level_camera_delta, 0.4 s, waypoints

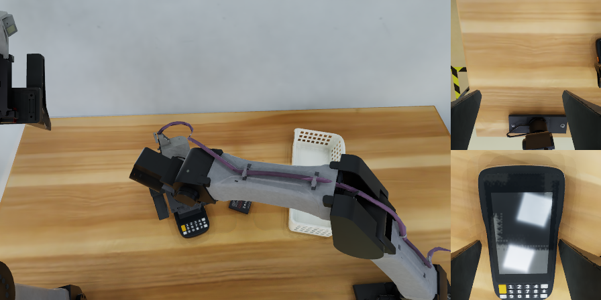R -64 693 288, -17 89 43, 94 0 35, 83. L -314 418 305, -4 88 47, 100 1 7, 87. Camera 725, 4 85 53, 100 -4 0

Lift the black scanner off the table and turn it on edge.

R503507499499500498501 L500500500
